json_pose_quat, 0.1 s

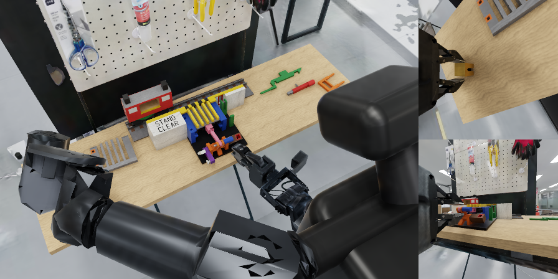R 405 -3 166, 96 26 -6, -6 0 -100, 22. L 523 507 122, 12 23 -97, -88 47 0, 43. Camera -75 335 1080, 50 -26 -83, -45 -89 0
{"right": {"position": [0.405, -0.003, 0.166], "rotation": [0.547, -0.574, 0.446, -0.415], "gripper": 0.022}, "left": {"position": [0.523, 0.507, 0.122], "rotation": [0.111, -0.511, 0.850, 0.067], "gripper": 0.043}}

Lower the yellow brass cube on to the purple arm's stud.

{"right": {"position": [0.405, -0.004, 0.166], "rotation": [0.547, -0.573, 0.446, -0.416]}, "left": {"position": [0.524, 0.506, 0.123], "rotation": [0.111, -0.512, 0.849, 0.065], "gripper": 0.044}}
